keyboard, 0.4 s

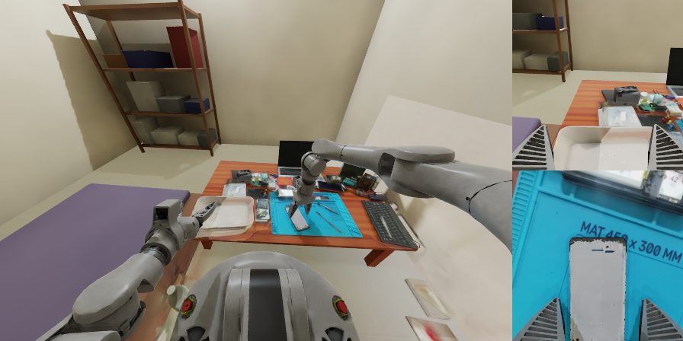R 231 655 490, 0 100 0, 96 0 27, 93. L -221 427 367, 1 37 93, 100 -1 -1, 119. Base. Camera 689, 0 59 81, 100 0 0

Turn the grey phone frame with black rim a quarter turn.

R> a5 f4 w4 j1 x1
